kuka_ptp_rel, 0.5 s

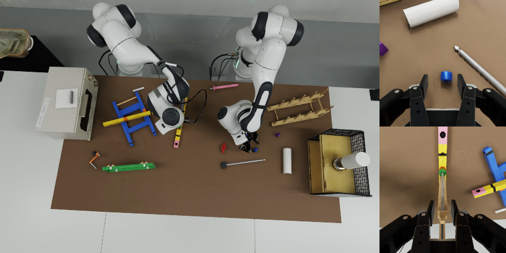R joints 7 22 28 -88 0 95 43, 487 -36 194, -26 3 -97, -13 -99 0, 31. L joints 9 17 -25 -127 72 127 -126, 584 395 31, 34 63 -70, 87 -50 -3, 51. Camera 875 42 1449, -27 -1 -96, -4 100 0

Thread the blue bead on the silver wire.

R: PTP_REL {A1 -0.05, A2 0.03, A3 0.00, A4 0.00, A5 0.00, A6 0.00, A7 0.19}
R: GRIP(31.2)
L: PTP_REL {A1 0.21, A2 1.10, A3 0.66, A4 0.55, A5 1.27, A6 0.70, A7 -0.45}
